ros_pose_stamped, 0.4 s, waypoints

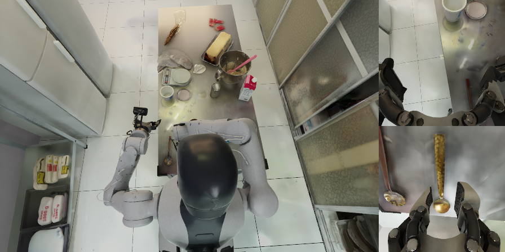R 339 52 46, -1 0 -100, 13 -99 0, 37. L 459 246 233, 81 -11 -58, -15 -99 -2, 121. Camera 13 34 1182, 38 -2 -93, -6 -100 -1
right_pose: {position: {x: 0.3394, y: 0.0519, z: 0.0462}, orientation: {x: -0.998, y: -0.067, z: 0.005, w: 0.002}}
right_gripper: {position: 0.0368}
left_pose: {position: {x: 0.4591, y: 0.2456, z: 0.2334}, orientation: {x: 0.886, y: -0.071, z: 0.458, w: 0.024}}
left_gripper: {position: 0.1206}

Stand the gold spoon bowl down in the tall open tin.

right_pose: {position: {x: 0.3396, y: 0.0552, z: 0.0395}, orientation: {x: -0.998, y: -0.063, z: 0.000, w: 0.000}}
right_gripper: {position: 0.0359}
